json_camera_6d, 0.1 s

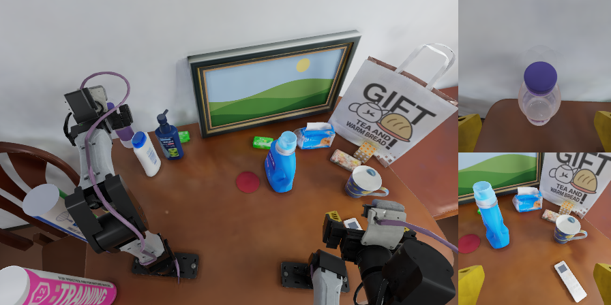R 273 141 505, 22 -47 86, 98 10 -19, 94. L -393 -119 796, -25 -32 92, 95 -26 16, 94. Camera 840, 1 -53 -85
{"right": {"position": [0.273, 0.141, 0.505], "rotation": [-0.003, -0.879, -0.477, 0.976, 0.102, -0.194], "gripper": 0.094}, "left": {"position": [-0.393, -0.119, 0.796], "rotation": [-0.186, -0.911, -0.368, 0.951, -0.261, 0.165], "gripper": 0.094}}

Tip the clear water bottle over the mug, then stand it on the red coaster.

{"right": {"position": [0.271, 0.142, 0.504], "rotation": [-0.009, -0.870, -0.493, 0.976, 0.100, -0.195], "gripper": 0.094}, "left": {"position": [-0.395, -0.125, 0.796], "rotation": [-0.172, -0.904, -0.392, 0.954, -0.252, 0.163], "gripper": 0.094}}
